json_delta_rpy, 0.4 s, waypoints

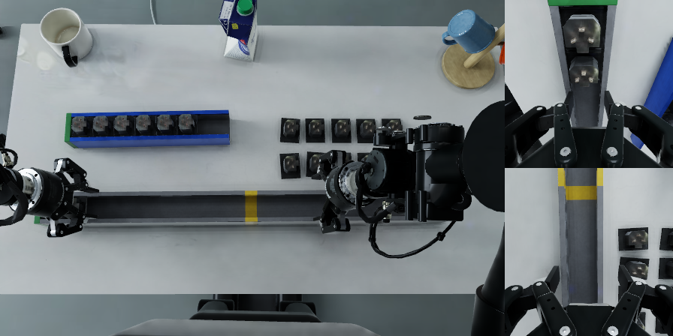R 281 -136 82, 1 25 -97, 100 -2 0, 78. L 277 298 78, 0 -31 -95, 100 -1 1, 47. Camera 149 -1 904, 23 -1 -97, -1 -100 1

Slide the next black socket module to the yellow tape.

{"right": {"position": {"x": -7.5, "y": 26.6, "z": -24.3}, "rotation": {"roll": 0.1, "pitch": 0.3, "yaw": 0.1}, "grip": 0.90}, "left": {"position": {"x": -3.7, "y": 38.5, "z": -2.9}, "rotation": {"roll": 0.1, "pitch": 0.6, "yaw": 0.2}}}
